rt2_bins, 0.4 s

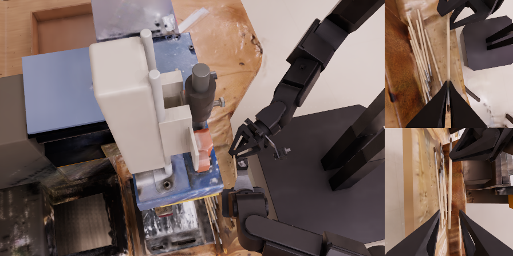R 406 33 57, 86 44 -27, 32 -5 95, 37. L 430 159 67, -7 -36 -93, -98 17 0, 4. Camera 602 386 1019, -9 -43 -90, -98 21 0

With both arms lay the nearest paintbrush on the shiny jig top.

0 128 128 128 128 128 128 160 128 128 129 128 129 128 255
